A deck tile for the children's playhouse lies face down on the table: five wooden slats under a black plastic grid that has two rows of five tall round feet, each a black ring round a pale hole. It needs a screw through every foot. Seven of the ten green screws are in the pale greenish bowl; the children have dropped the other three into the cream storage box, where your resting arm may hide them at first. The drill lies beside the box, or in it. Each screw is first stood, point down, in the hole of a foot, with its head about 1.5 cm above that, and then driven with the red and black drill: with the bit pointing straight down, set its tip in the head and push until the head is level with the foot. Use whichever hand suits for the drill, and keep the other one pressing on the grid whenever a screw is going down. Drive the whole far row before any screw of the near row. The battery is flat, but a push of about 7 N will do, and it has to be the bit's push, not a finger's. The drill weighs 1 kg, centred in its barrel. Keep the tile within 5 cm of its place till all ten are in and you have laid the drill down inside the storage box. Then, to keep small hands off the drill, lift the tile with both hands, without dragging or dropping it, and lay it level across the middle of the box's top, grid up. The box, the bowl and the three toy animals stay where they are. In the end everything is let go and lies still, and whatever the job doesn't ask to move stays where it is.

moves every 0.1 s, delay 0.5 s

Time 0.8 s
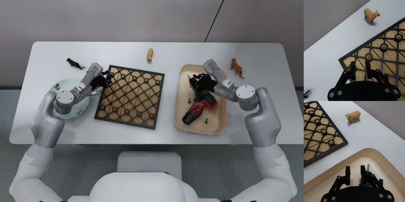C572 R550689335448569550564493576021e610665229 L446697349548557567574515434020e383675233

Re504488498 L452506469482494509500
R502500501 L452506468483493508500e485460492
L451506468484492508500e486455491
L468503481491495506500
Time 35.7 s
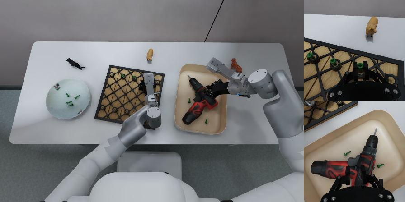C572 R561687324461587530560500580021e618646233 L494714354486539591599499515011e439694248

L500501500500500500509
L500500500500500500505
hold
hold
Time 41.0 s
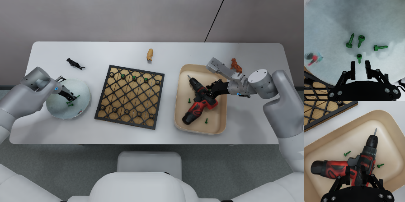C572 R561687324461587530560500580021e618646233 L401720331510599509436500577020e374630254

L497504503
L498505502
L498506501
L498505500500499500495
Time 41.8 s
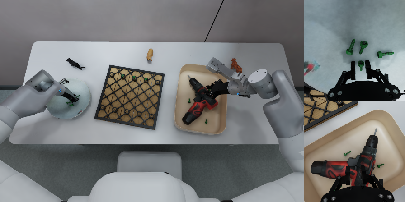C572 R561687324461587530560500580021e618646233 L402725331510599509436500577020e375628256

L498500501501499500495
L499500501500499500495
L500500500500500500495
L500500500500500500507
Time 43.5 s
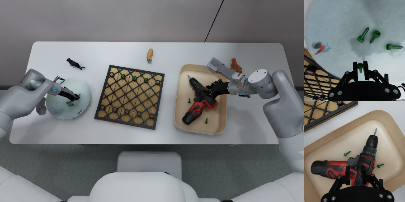C572 R561687324461587530560500580021e618646233 L410716330541591511426526562012e372629250

L527488490493484470500
L528489489492484470500
L529489489491484470500
L530491488490485470500
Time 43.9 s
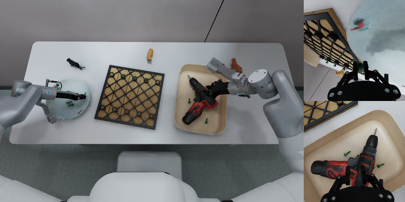C572 R561687324461587530560500580021e618646233 L420711328569569519430558541012e369632244

L530493487488484471500
L530495487487484471500
L529497486487484472500
L528499486486484472500
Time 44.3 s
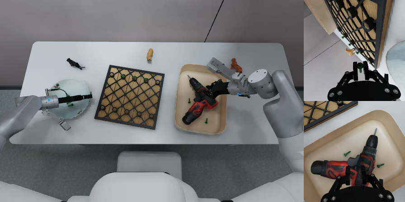C572 R561687324461587530560500580021e618646233 L431703326587536533456588519012e367635239

L529502486485484472500
L528504487484484473500
L528506487484484473500
L527506488484483473500
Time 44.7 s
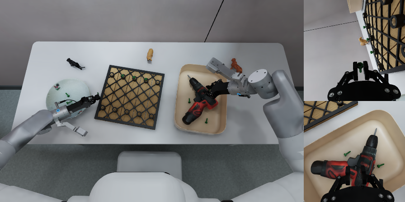C572 R561687324461587530560500580021e618646233 L442699323585506552495600496012e367638237

L527508487482483473500
L527507488482484473500e512532504
L525506489482484474500e514534502
L523506489482483474500
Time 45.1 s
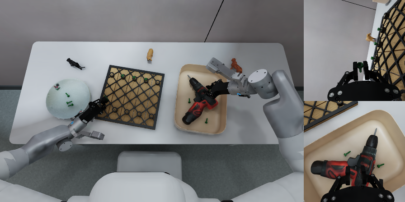C572 R561687324461587530560500580021e618646233 L450699320567490574537591479012e369644239

L523506489481483474500
L524505491481483474500
L522504492481483474500e523540490
L520504492481483474500e525541483
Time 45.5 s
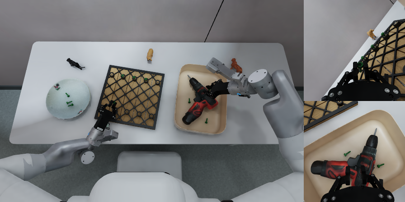C572 R561687324461587530560500580021e618646233 L458702317541492591572564473012e374656242

L513510491482485477500
L512514492485487480500
L507507497492493489500e514520483
L503502497497498496500
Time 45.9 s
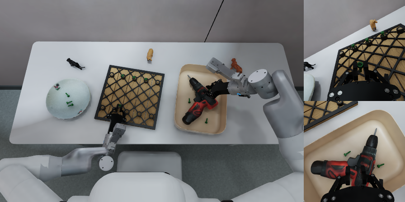C572 R561687324461587530560500580021e618646233 L466706314513513598596523485012e383670242

hold
hold
hold
hold
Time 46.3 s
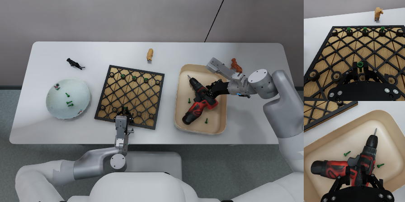C572 R561687324461587530560500580021e618646233 L469710311503529596600501497012e389680237

hold
hold
hold
L500505500
L499509500
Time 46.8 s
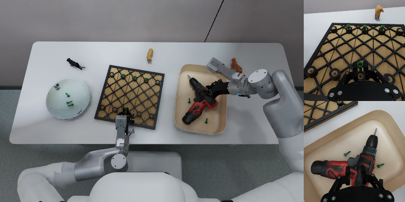C572 R561687324461587530560500580021e618646233 L469710311503529596600500497012e390681235

L499512500e504508484
L499511500e505510479
L497513498
L498512499
L499511500
L499507500e506508481
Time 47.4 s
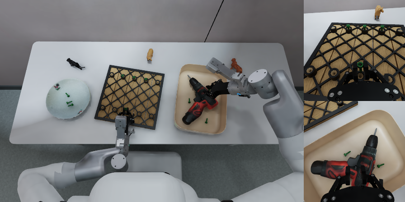C572 R561687324461587530560500580021e618646233 L470711311504528596600500496012e390682234

L499505499e507509477
L497507498
L498505499
L499503500e502502495
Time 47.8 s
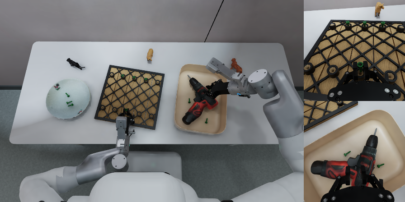C572 R561687324461587530560500580021e618646233 L470714311503529596600499497012e391684228

L499503500500500501514e502502496
L499503500500499501508
hold
hold
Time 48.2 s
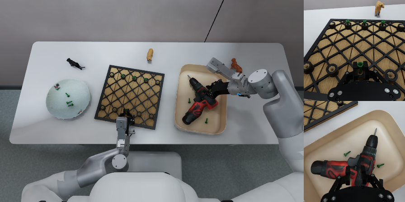C572 R561687324461587530560500580021e618646233 L470715311503529596600499497012e393686223

hold
hold
hold
hold
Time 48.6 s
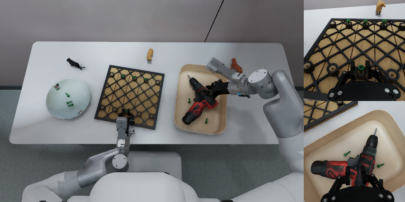C572 R561687324461587530560500580021e618646233 L469716311503529596600500497020e393686222

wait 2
L500492496
L500484492
L496480497506511503500
L492482503512522508500e459463493
L480489511515527514500e452448497
L474495515515528516500
L465500521514528519500
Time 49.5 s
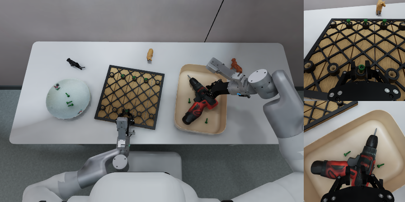C572 R561687324461587530560500580021e618646233 L469713310502529596600501498020e390683222

L462499524513528520500
L460497525512528522500
L459496525511527524500
L456495526510525525500
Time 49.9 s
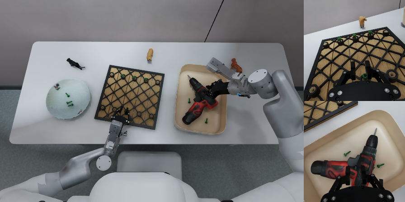C572 R561687324461587530560500580021e618646233 L466708313536512592591518462020e377669222

L455494527508524526500
L451495525506521529500
L448495524505519530500
L446496519502517531500
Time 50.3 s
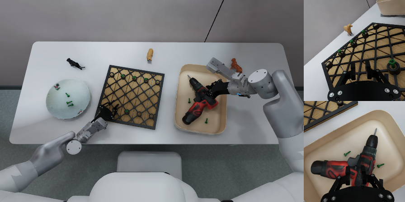C572 R561687324461587530560500580021e618646233 L454709320570514570557548433020e368652226

L446496518501515532500
L450498514499513533500
L453499512498512533500
L457500510496511533500
